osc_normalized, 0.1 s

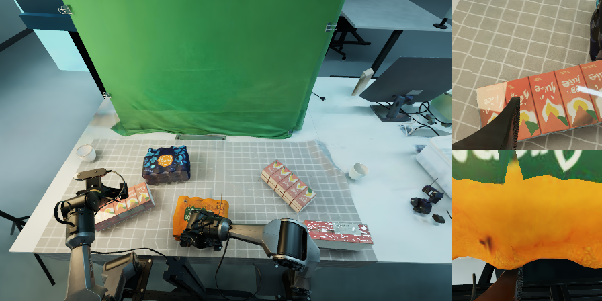R 89 39 78, -1 0 -100, -8 -100 1, 92. L 219 388 211, 57 24 -79, 30 -95 -7, 99. Camera -103 -32 890, 62 0 -78, 4 -100 3

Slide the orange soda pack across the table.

[0.031, -0.034, -0.001, -0.002, 0.010, 0.104, -0.85, 0.000, 0.000, 0.000, 0.000, 0.000, 0.000, -1.00]
